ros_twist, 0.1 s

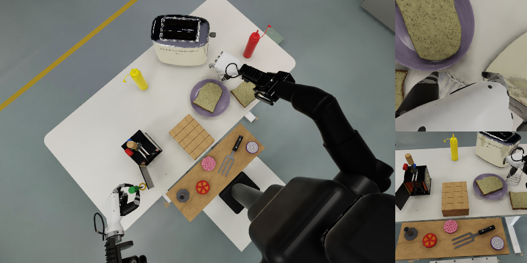R 593 -266 90, 31 22 -92, 94 8 34, 71, tips -21 100 188, -18 185 200, -34 117 152, -55 123 145, -76 129 139. L 458 321 180, 5 -87 -50, 100 6 -1, 22, tips 20 133 171, 22 192 183, 30 145 130, 52 150 125, 74 154 119. Camera 347 99 953, 13 -12 -98, -71 -71 0

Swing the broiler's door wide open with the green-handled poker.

right_twist: {linear: {x: -0.064, y: 0.090, z: 0.027}, angular: {x: 0.28, y: 0.07, z: 0.25}}
right_gripper: {position: 0.070}
right_thumb: {thumb_x: 0.000, thumb_y: 0.000, thumb_z: 0.000}
right_index: {index_x: 0.000, index_y: 0.000, index_z: 0.000}
right_middle: {middle_x: 0.000, middle_y: 0.000, middle_z: 0.000}
right_ring: {ring_x: 0.000, ring_y: 0.000, ring_z: 0.000}
right_little: {little_x: 0.000, little_y: 0.000, little_z: 0.000}
left_twist: {linear: {x: -0.012, y: -0.017, z: 0.090}, angular: {x: -0.02, y: 0.03, z: -0.01}}
left_gripper: {position: 0.000}
left_thumb: {thumb_x: 0.000, thumb_y: 0.000, thumb_z: 0.000}
left_index: {index_x: 0.000, index_y: 0.000, index_z: 0.000}
left_middle: {middle_x: 0.000, middle_y: 0.000, middle_z: 0.000}
left_ring: {ring_x: 0.000, ring_y: 0.000, ring_z: 0.000}
left_little: {little_x: 0.000, little_y: 0.000, little_z: 0.000}
